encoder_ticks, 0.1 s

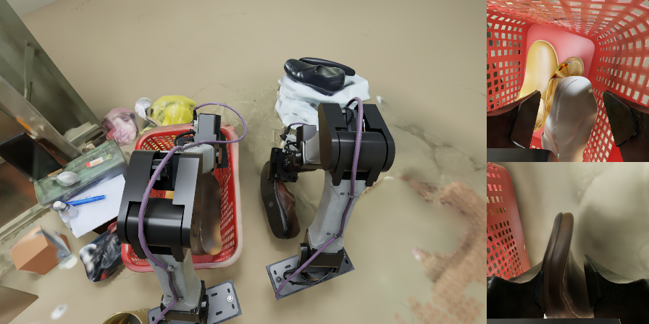R joints -21 114 38 7 -28 5, 303 -178 111, 47 32 -82, -23 -85 -47, 42. L joints -23 111 58 -5 -17 -9, 393 32 183, 58 7 -81, -11 -98 -17, 87. Camera -18 35 895, 46 -16 -88, -33 -95 0
1812,3348,2483,2131,1728,2101,42,1786,3314,2712,1989,1850,1951,87

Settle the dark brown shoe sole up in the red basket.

1812,3348,2483,2131,1728,2101,0,1787,3318,2707,2000,1862,1956,87
